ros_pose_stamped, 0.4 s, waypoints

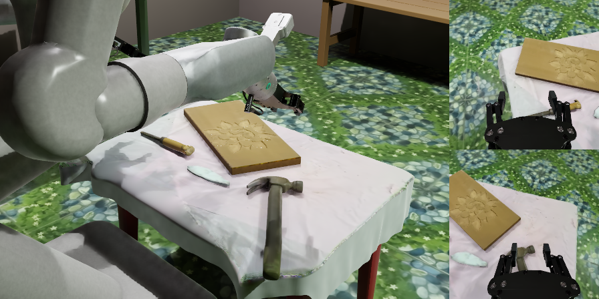R 363 -213 215, 76 21 -62, 31 -95 6, 42. L 355 237 206, 80 -11 -60, -14 -99 -1, 69. Camera -418 -835 657, 62 62 -48, 71 -70 1
right_pose: {position: {x: 0.3626, y: -0.2129, z: 0.2146}, orientation: {x: -0.885, y: -0.154, z: -0.437, w: 0.040}}
right_gripper: {position: 0.0419}
left_pose: {position: {x: 0.3551, y: 0.2371, z: 0.2058}, orientation: {x: 0.891, y: -0.067, z: 0.448, w: 0.025}}
left_gripper: {position: 0.0694}

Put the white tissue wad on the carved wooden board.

right_pose: {position: {x: 0.3446, y: -0.1647, z: 0.1643}, orientation: {x: -0.868, y: -0.374, z: -0.323, w: 0.046}}
right_gripper: {position: 0.0417}
